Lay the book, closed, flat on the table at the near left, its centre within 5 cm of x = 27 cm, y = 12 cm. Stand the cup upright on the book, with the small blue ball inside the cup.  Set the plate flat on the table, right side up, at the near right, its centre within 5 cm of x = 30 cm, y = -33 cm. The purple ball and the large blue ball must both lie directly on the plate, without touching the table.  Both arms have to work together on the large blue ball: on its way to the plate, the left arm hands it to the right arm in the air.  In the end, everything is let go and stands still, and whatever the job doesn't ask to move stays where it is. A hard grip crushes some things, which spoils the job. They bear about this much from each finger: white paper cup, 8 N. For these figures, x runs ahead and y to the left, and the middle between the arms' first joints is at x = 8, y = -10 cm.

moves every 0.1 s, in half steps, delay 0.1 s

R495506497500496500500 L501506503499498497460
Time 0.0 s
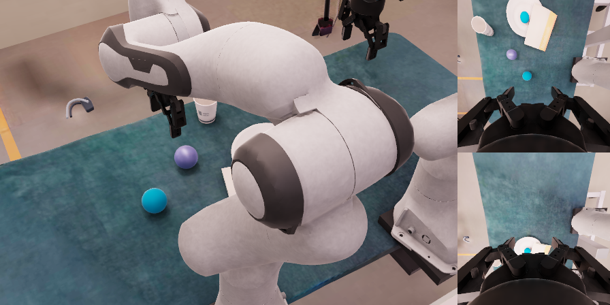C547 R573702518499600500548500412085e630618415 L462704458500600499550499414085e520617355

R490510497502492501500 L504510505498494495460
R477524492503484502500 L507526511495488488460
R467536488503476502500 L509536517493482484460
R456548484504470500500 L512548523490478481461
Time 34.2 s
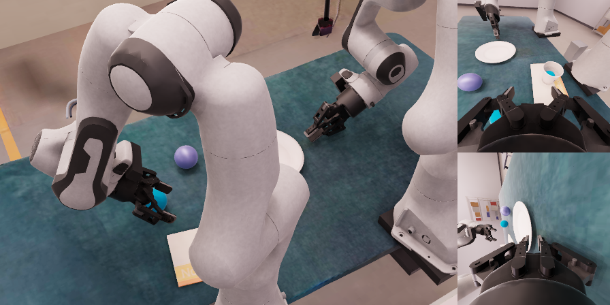C547 R552772517423553464548585523022e598627496 L463755446575566506517490402085e477616405

R481512494 L453502542488494521500
R481508494 L449506545489494524500
R482506495 L451504541490496522500
R481506494 L450502543488496521500
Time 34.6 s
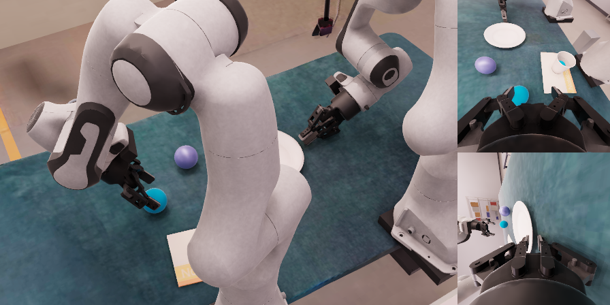C547 R548774516423553464548585523022e596628497 L452756454562578503523485404085e478617407

R481504494 L446504543488494521500
R482504492 L451504541491494520500
R480504491500500500478 L479504520495498509500
R477502492500502500478
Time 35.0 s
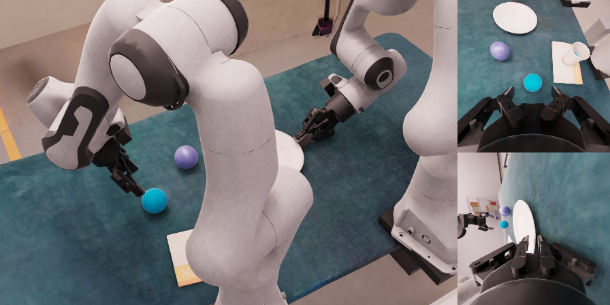C547 R544774514423553464548585523020e595628497 L443757462551586500529483406085e477618409

R481502494500502500482
R489502496501500498491
hold
hold
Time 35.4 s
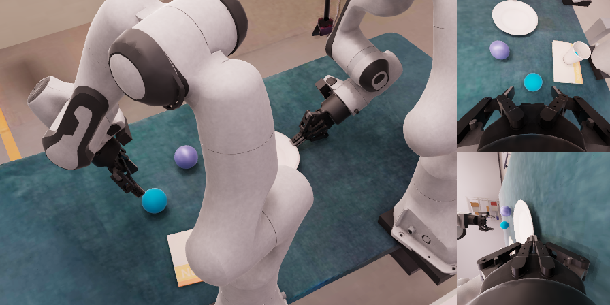C547 R541774513423553464548585523003e594628496 L443757462551586499529482406085e477618410

R500494500
R500486500
R500472500
R501468498
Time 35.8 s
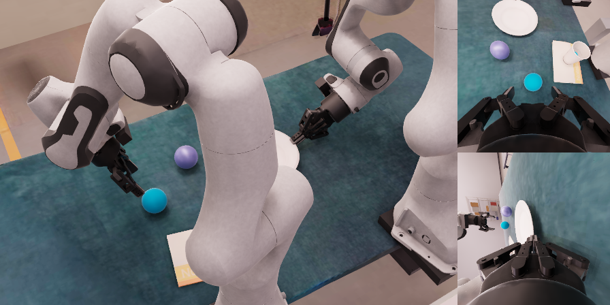C547 R541772513423553464548585523003e594627494 L442757462551586499529482406085e477618410

R501472498
R501480498
R500486500
R500486500
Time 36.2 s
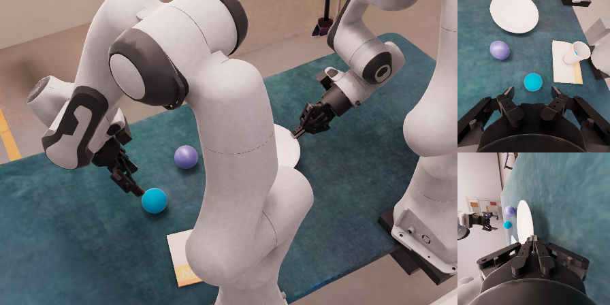C547 R541767513423553464548585523003e596623490 L442757462551586499528482406085e477618410

R500484500
R500484500
R501484498
R501488498
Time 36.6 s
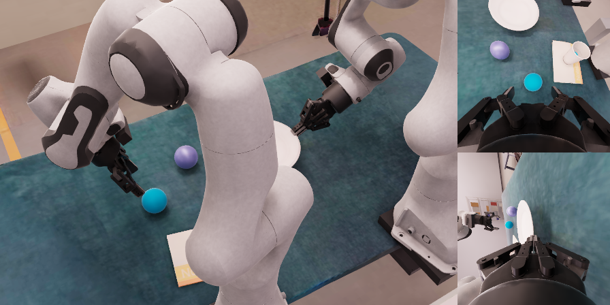C547 R541764513423553464548585523003e597621487 L443757462551586499528482406085e477618410

R500494500
hold
hold
hold
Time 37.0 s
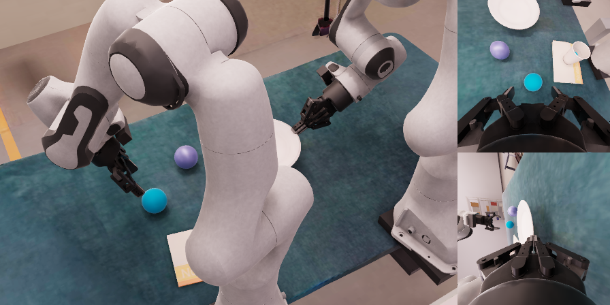C547 R541763513423553464548585523003e598621486 L443757462551586499528482406085e477618410

R510500499 L504512500
R522502498500498500498 L512524500
R548502497500494500498 L523548499
R564500497499490502498 L530562501
R549498498499494502498 L522546501
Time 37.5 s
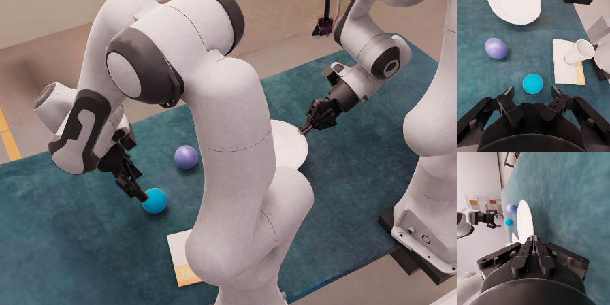C547 R547763512425554462548584524003e599621487 L446763462551586498528482406085e476619412

R549500498501494503498 L514530503
R556504495502490501498 L510518503
R574502496500490500498 L516528500
R547498502 L512524500
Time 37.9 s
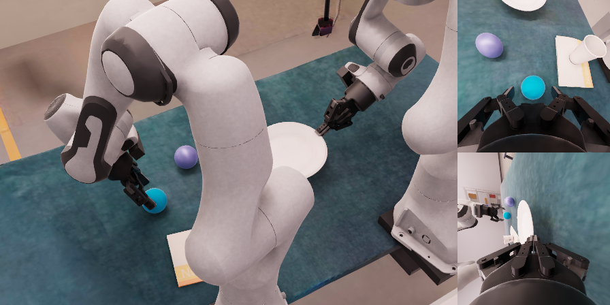C547 R559764512427553458546585527003e602621488 L449770462551586499528482406085e474621415

R542500499500494500498 L508516502
R551502495500490500498 L507510504
R577502498500490500498 L511516501
R550498501 L509514500
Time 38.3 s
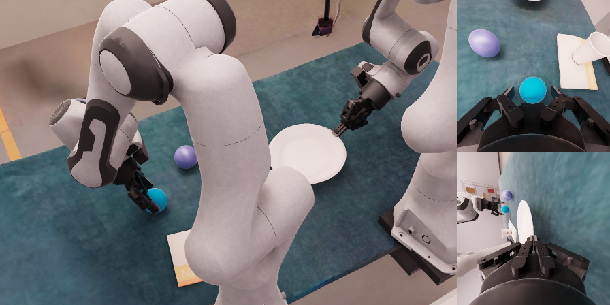C547 R571764511429554454545584529003e606621489 L451773462551586499528482406085e472623417

R542500499499494502498 L503506502502498501460
R549502495500490500498 L499500502502498501460
R575502497500490500498 L500500500502500501460
R550498501 L502500501500500500460
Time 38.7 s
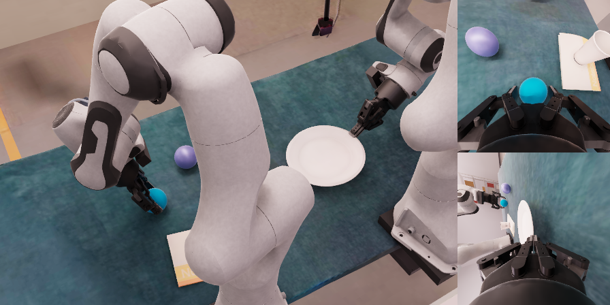C547 R582764511432553450543584531003e609622491 L451774462551586499529482406066e472623418

R542504499499492502498 L502500501500500500460
R549512495500490500498 L503500499500500500460
R549510498500494500498 L501500498500500500460
R532512500501498503498 L500498500500500500460
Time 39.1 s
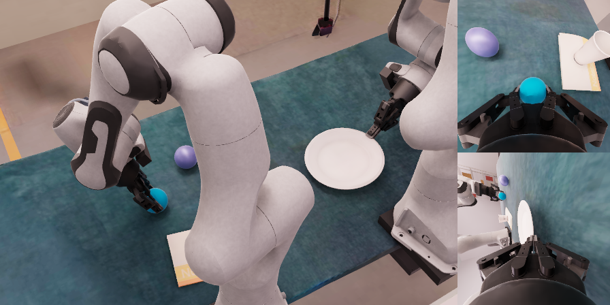C547 R593765510434553447542585533003e611624494 L451774462551586499529482406050e472623418

R514522499 L500498500500500500460
R507534499500496500520 L500476500
R503534502502498501520 L500456500
R497522505502500501517 L498438499
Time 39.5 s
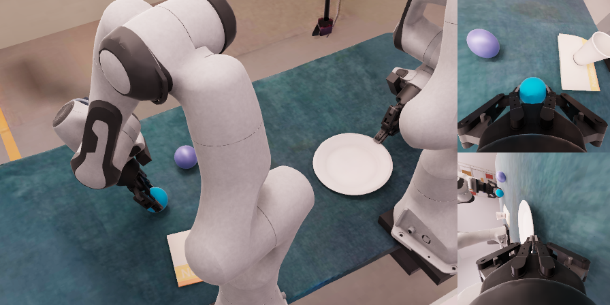C547 R597770510435553445541585534009e613627498 L451772462551586499529482406050e473622416

R495516504500502500508 L499440497
R502512504 L500468496
R505510507 L502490497
R519504520 L499504497
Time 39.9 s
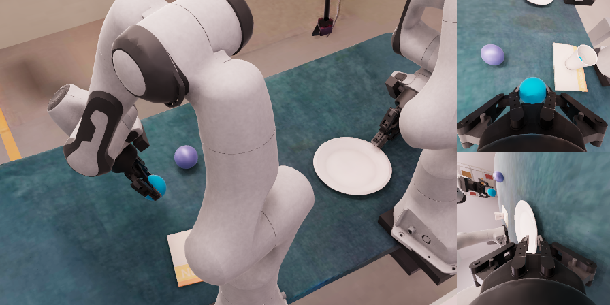C547 R597773510435553445541585534022e613630501 L451762462551586499529482406050e478618411

R532500529 L498504499
R530478524
R515464513
R502458504
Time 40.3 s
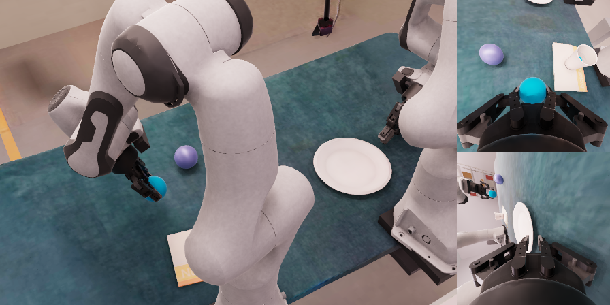C547 R602771515435553446541585534022e615630502 L452763462551586499529482406050e478618411

R502468504
R504478500
R503482499
R498482499
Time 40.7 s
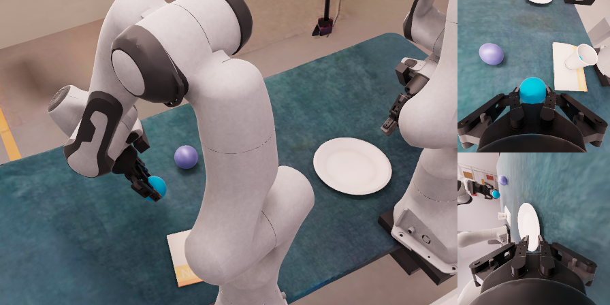C547 R603765515435553446541585534022e615627497 L451763462551586499529482406050e478618411

R498482499
R498484499
R500486500
R500488500
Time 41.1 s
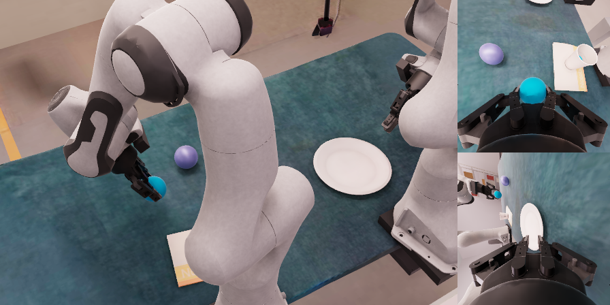C547 R603762515435553446541585534022e615625495 L451763462551586499529482406050e478618411

R498494499
hold
hold
hold
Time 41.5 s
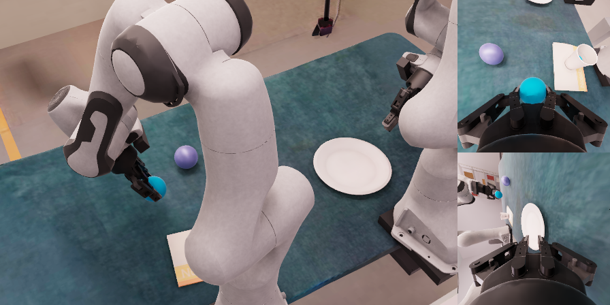C547 R603761515435553446541585534022e615624494 L451763462551586499529482406050e478618411

hold
R470498499501498494540
R440498496502498488540
R425498494503498486540
R428500494502500488540
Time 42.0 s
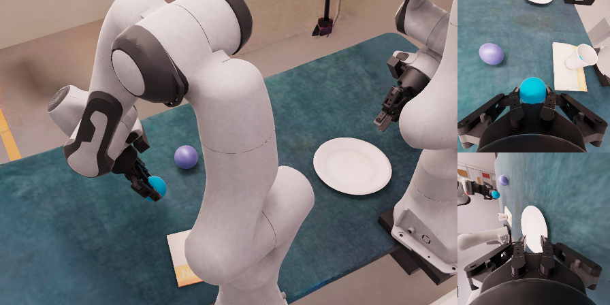C547 R595760515439557445545582535039e613622491 L451763462551586499529482406050e478618411

R437500497502500488540
R430498497502500488532
R449498496501500489522
R454500497500500491513
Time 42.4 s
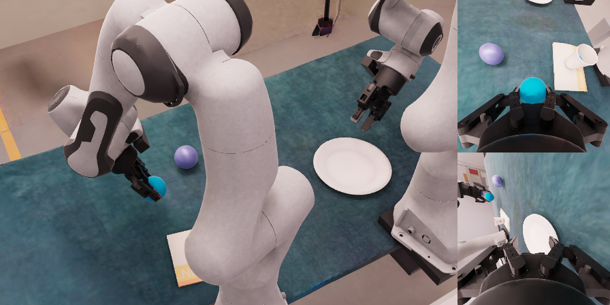C547 R581760514445563446552577537077e608618485 L451763462551586499529482406050e478618411

R448502498501500489500
R424498496503498486500
R444498493501498489500
R456498496500500491500
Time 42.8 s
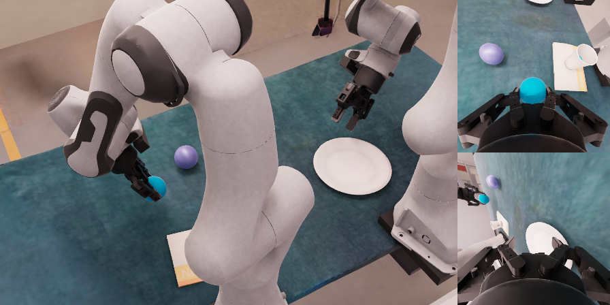C547 R569760513451568446558572538085e604617481 L451763462551586499529482406050e478618411

R452500500500502491500
R423500498503500486500
R443500495501498489500
R455498498500500491500
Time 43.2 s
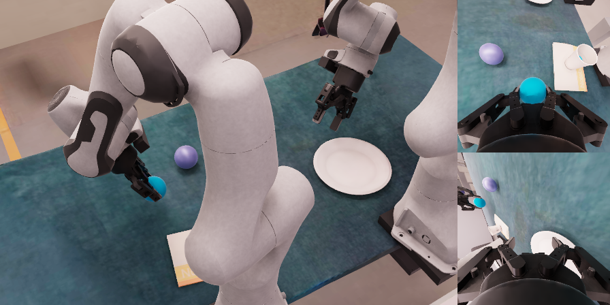C547 R558760512457572446563567539085e600616479 L451763462551586499529482406050e478618411

R453498501500502491500
R424498496502498485500
R443502495501498489500
R454502499500500491500
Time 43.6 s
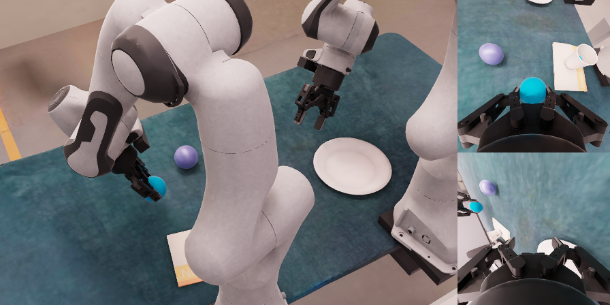C547 R546759511463576447568561540085e596617477 L451763462551586499529482406050e478618411

R454502504501500489500
R426498497502498485500
R441500494501498489500
R456502500500500491500
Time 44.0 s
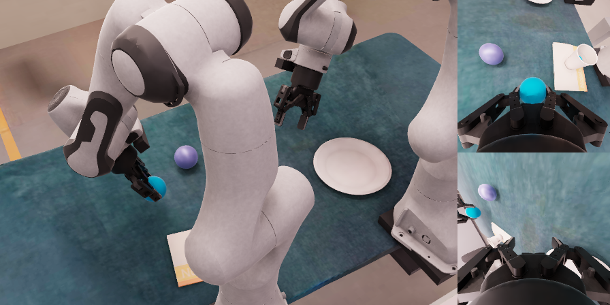C547 R534759511469579447572555541085e592618477 L451763462551586499529482406050e478618411

R454502504500500488500
R424500496502498485500
R444500493501498489500
R458502501500498491500
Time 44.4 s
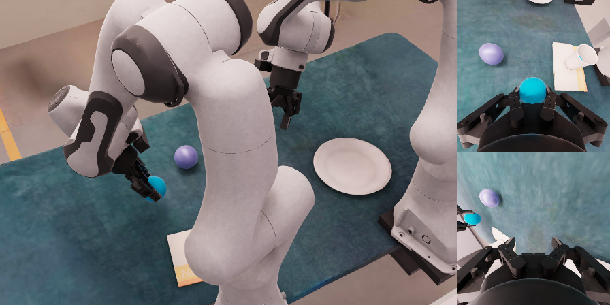C547 R523758510476582448576549542085e587620478 L451763462551586499529482406050e478618411

R454500504500500488500
R423498498502498485500
R444502493501498489500
R456502500500498491500
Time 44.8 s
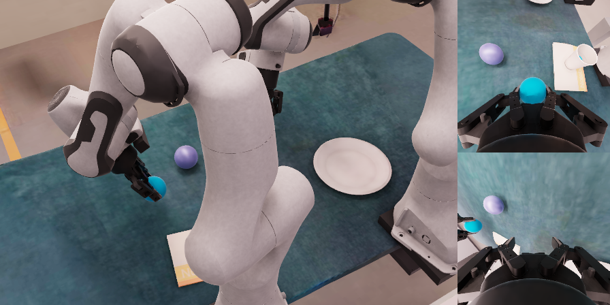C547 R511758509483584449580542543085e581623479 L451763462551586499529482406050e478618411

R454500504500500488500
R425496499502498485500
R444500493501498489500
R454502499499498490500
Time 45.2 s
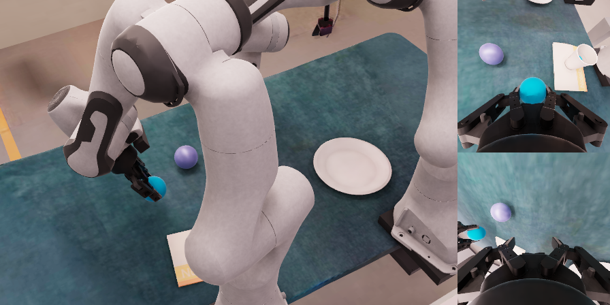C547 R500758508490586450582535544085e575627481 L451763462551586499529482406050e478618411

R452500503500500488500
R425498499502498485500
R446500494501498489500
R454500499500498488500
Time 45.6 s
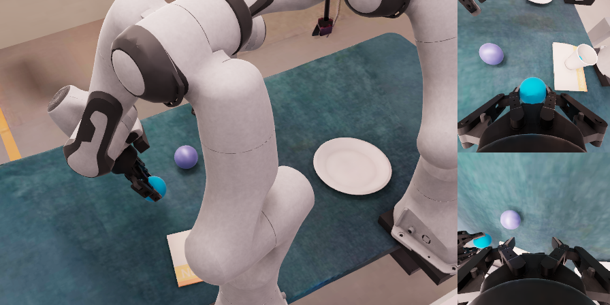C547 R488758507498587450585528545085e568632483 L451763462551586499529482406050e478618411

R450498506500500488500
R432498498501498487500
R446502494501498489500
R465502501500500491500
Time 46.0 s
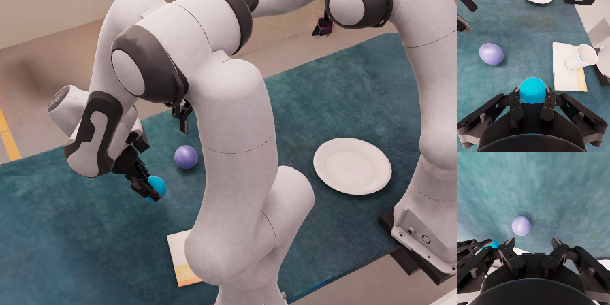C547 R477757507505587451586521546085e561639484 L451763462551586499529482406050e478618411

R472496505499500493500
R469498501499498493500
R473502499
R481502501500500496500
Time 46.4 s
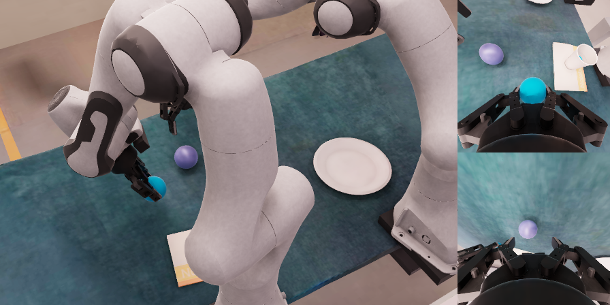C547 R471757507509587451587517546085e556645485 L451763462551586499529482406050e478618411

R486500504
R486500501500500496500
R484500500
R487502499500498496500
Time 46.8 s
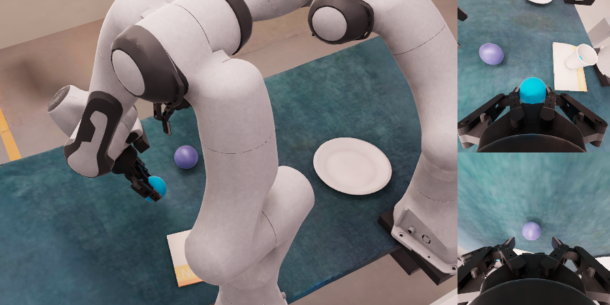C547 R468757507511587451588515546085e554648485 L451763462551586499529482406050e478618411

R489500503
R495500502
hold
hold
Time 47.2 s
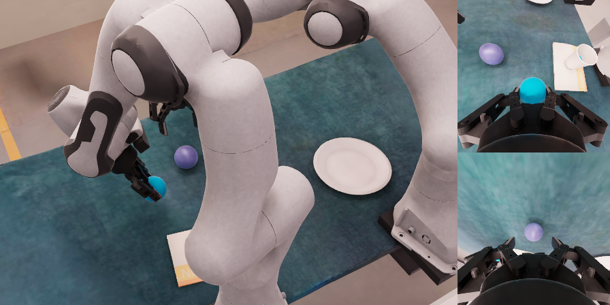C547 R466757507513586451587514547085e552650485 L451763462551586499529482406050e478618411

hold
R503512495
R504524489
R508546474
R508560465
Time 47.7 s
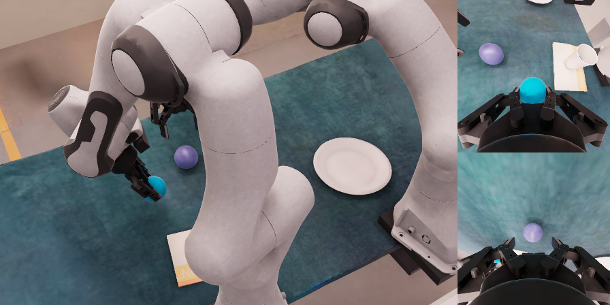C547 R467760505513586451587513547085e552651485 L451763462551586499529482406050e478618411

R506544473
R502534480
R501530482
R503536479
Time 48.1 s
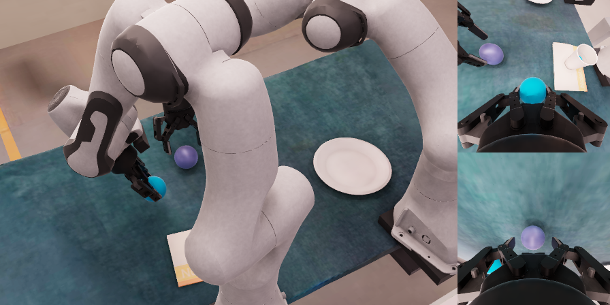C547 R468769500513586452587513547085e551652484 L451763462551586499529482406050e478618411

R504536481
R499514493499500502460
R498500499499500502460
R497498501499500502460
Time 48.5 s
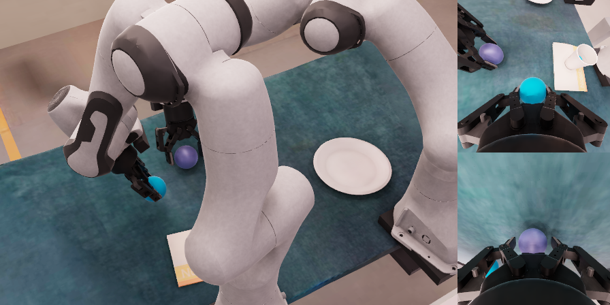C547 R469774497513586452587513547077e550653484 L451763462551586499529482406050e478618411

R498500499500500500460
R499500497500500500460
R499500497500500500460
R500500500500500500460
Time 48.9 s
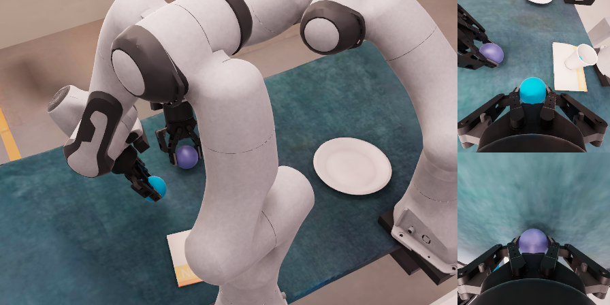C547 R469774497513587452587513547059e550653484 L451763462551586499529482406050e478618411

R500500500500502500460
hold
hold
hold
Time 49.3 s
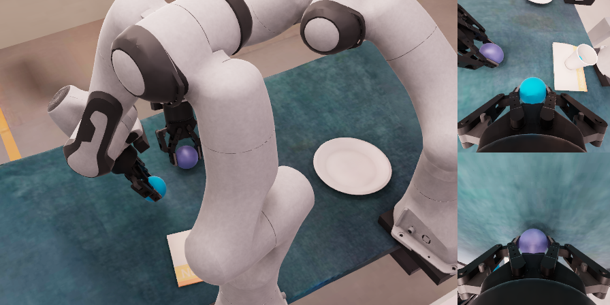C547 R469774497513587452588513546059e550652484 L451763462551586499529482406050e478618411

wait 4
R500498500
R500476500
R500456500
R500440500
R503442499
R503470499
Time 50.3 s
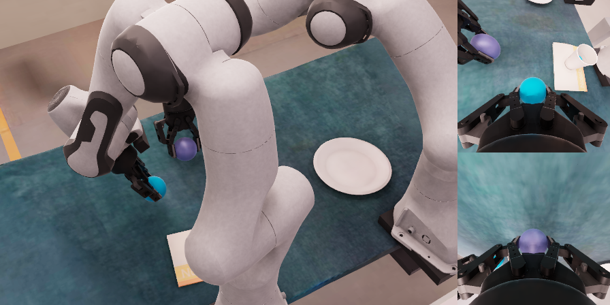C547 R468765497512587452588513546059e552648483 L451763462551586499529482406050e478618411

R503492499
R500508500
R499506502
hold
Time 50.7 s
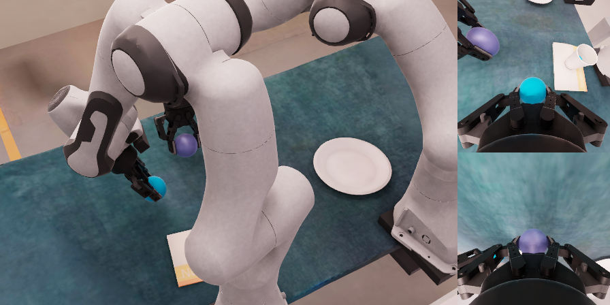C547 R469763497513586451588513546059e553647483 L451763462551586499529482406050e478618411

hold
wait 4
R513500498
R523500497
R549498495
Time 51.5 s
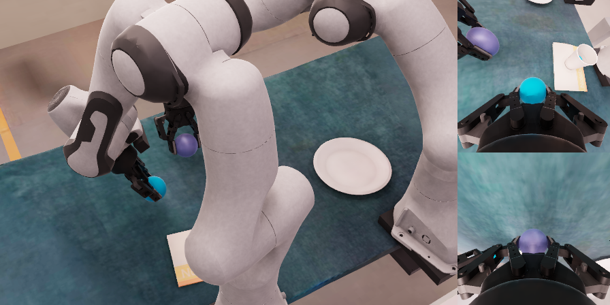C547 R470763497513586451588513546059e554646483 L451763462551586499529482406050e478618411

R566498494
R554498494
R551500495 L517494510505498496490
R555500492 L536488518508496491490
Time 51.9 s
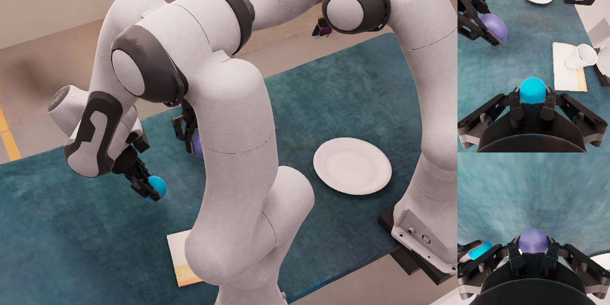C547 R481762496513586452588512546059e560639481 L452763462551586499529482406050e478618411

R576500492 L547484522510496487490
R550498496 L530490512506496494490
R544498495 L537488516508496491490
R551502492 L553482523511494485490
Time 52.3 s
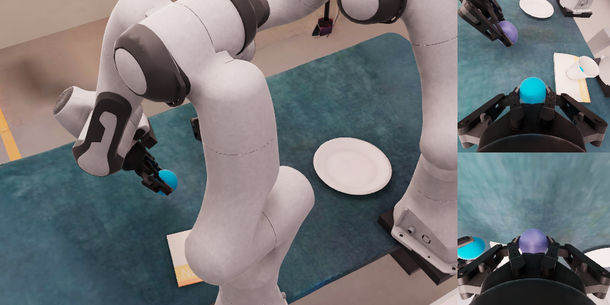C547 R492762495513586451588513546059e565632480 L459761466557582504530484406050e480617410

R574502491 L570476531513492482490
R553498496 L544484520510494490490
R549498495 L545486518510496490490
R554500494 L555482524511494485490
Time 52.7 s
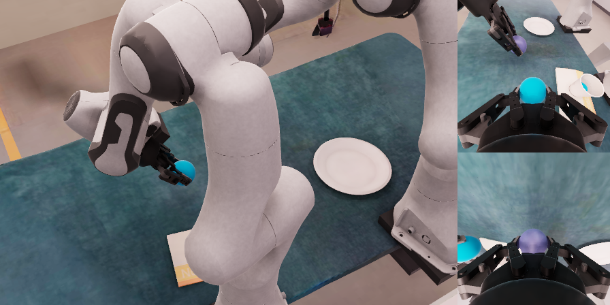C547 R504762494513586451588513546059e571627478 L470757471565575512532487406050e482616410

R575500494 L570478531513492482490
R552498497 L545484521510494490490
R547498494 L542486519510494490490
R553500491 L552482525511494485490
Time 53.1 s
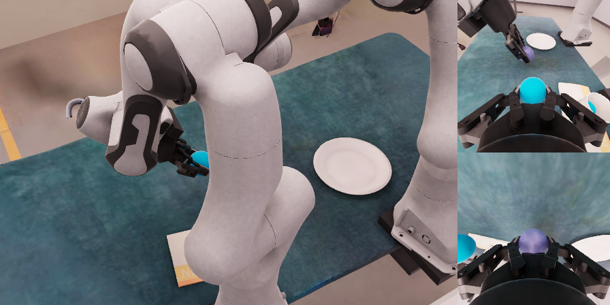C547 R515762493513586451588513546059e576623475 L481754476571567520535491407050e484615409

R576500492 L570478531513494482490
R552498497 L545486521509494489490
R546500496 L542484519510494490490
R552500493 L552480522512492486490
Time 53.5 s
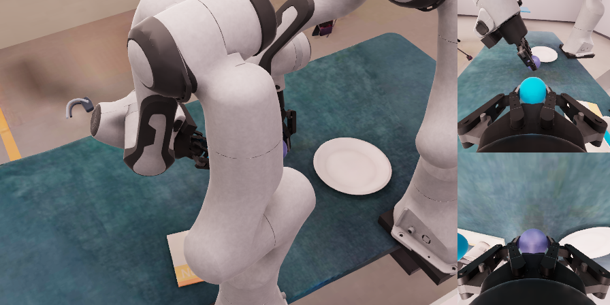C547 R527762492513586451588513546059e582620473 L492750481577558527537493408050e485615410

R576500492 L568478530513492482490
R553498496 L545488518508494491490
R546500496 L541486521509494489490
R554500494 L551482524512494486490
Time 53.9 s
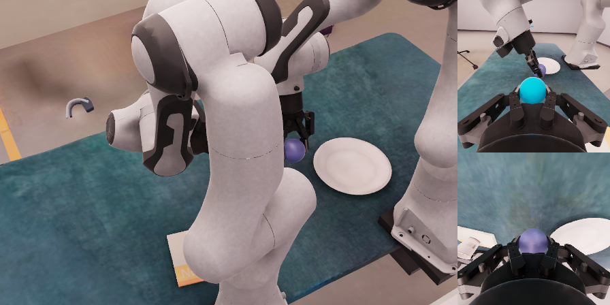C547 R538762491513586451588513546059e587617470 L502747485581548534541495409050e487615411

R576500495 L568480530514494483490
R555498497 L544492520508494491490
R546500496 L541488521509494489490
R554500494 L549482523511492485490
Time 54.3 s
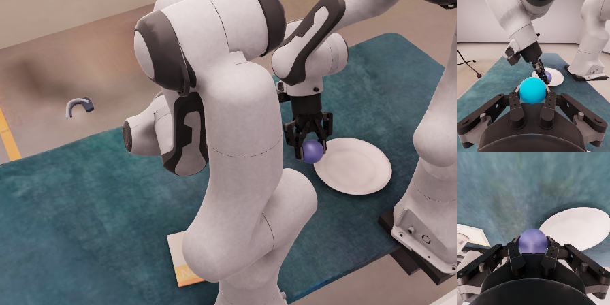C547 R550763490513586451588513546059e592614467 L513743490584537540544498410050e488616413

R577500493 L568480530513492482490
R555498497 L545492521508494491490
R549498495 L528492516507496492490
R556500495 L522492515506496494490
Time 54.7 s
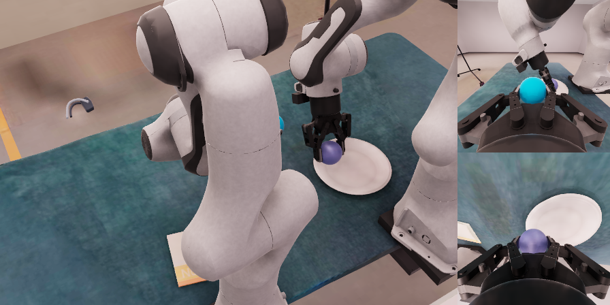C547 R561762489513586451588513546059e598612464 L524740495586526545547499412050e488617415

R580500493 L532490516508496491490
R552500497 L524496511505496496490
R544502495 L507498504
R554506494 L496502500
